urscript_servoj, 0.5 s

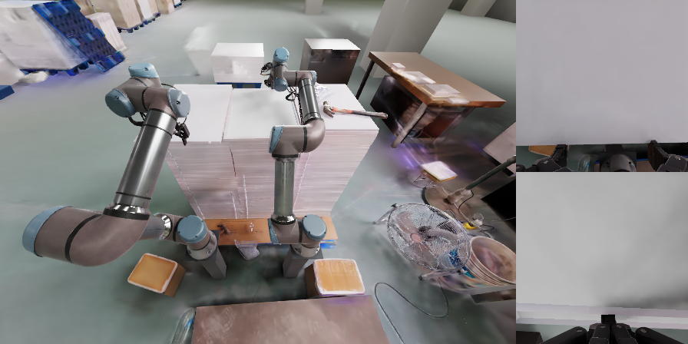R joints 90 -52 38 -113 -87 -4, 881 -132 31, 60 5 -80, -8 100 0, 1. L joints 78 -116 90 -65 -90 169, 287 349 40, 0 0 -100, 0 -100 0, 88. Camera -340 -4 567, 66 -2 -75, -2 -100 1
servoj([1.5642, -0.9125, 0.6674, -1.9635, -1.5116, -0.0611]) # right
rq_move(253) # right
servoj([1.3584, -2.0302, 1.5792, -1.1307, -1.5703, 2.9439]) # left
rq_move(0) # left

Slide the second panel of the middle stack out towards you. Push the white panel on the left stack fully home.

servoj([1.5670, -0.9607, 0.7134, -1.9057, -1.5181, -0.0625]) # right
rq_move(254) # right
servoj([1.3888, -1.9313, 1.5263, -1.1789, -1.5706, 2.9737]) # left
